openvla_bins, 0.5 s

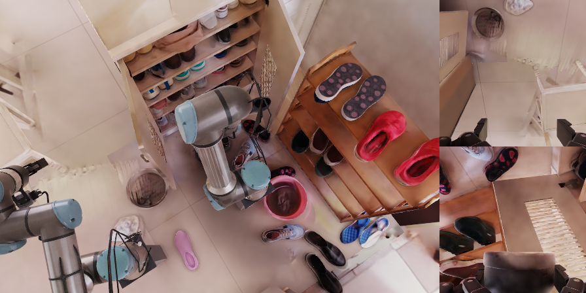R 71 -165 1510, 74 -18 64, -29 -95 7, 80. L -620 76 1017, -24 -12 96, -86 49 -16, 87. Camera 1979, 0 -30 -95

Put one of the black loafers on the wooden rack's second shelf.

150 141 51 140 136 105 118 128 128 128 128 128 128 253
